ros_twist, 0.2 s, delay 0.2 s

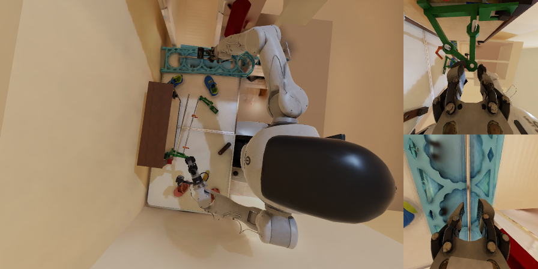R 348 -672 61, 44 -23 -87, 4 -96 27, 29. L 386 59 243, 49 -87 -3, 8 1 100, 25. Camera 323 -55 1189, 1 -4 -100, -99 -12 0

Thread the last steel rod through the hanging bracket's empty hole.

right_twist: {linear: {x: 0.005, y: -0.004, z: -0.028}, angular: {x: 0.00, y: 0.00, z: 0.00}}
right_gripper: {position: 0.030}
left_twist: {linear: {x: 0.000, y: 0.000, z: 0.000}, angular: {x: 0.00, y: 0.00, z: 0.00}}
left_gripper: {position: 0.012}
